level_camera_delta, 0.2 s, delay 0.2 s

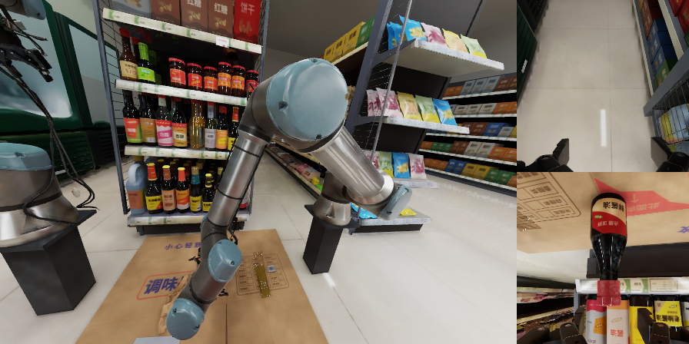R -96 481 490, 5 25 97, -100 1 6, 59. L -896 -76 657, -10 88 47, 98 0 21, 88. Camera 641, 3 31 95, 99 -10 0

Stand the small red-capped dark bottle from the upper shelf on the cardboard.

R498423472500501500529
